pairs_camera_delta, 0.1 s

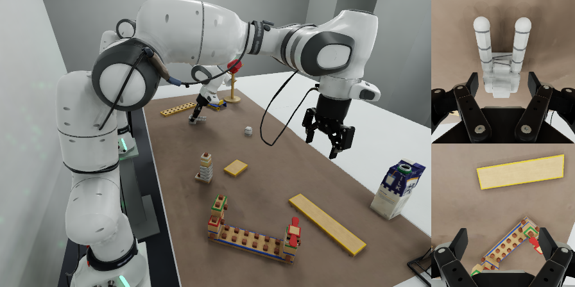R 299 20 665, -1 85 53, 39 49 -78, 87. L -140 -156 1412, -49 72 49, -6 53 -85, 70. Camera 647, 0 -85 -53

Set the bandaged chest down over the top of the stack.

R: position x=+0 y=+0 z=+0 grip=+1 | L: position x=-1 y=-1 z=+0 rotation rx=+0.0 ry=-0.2 rz=+0.4 grip=-40
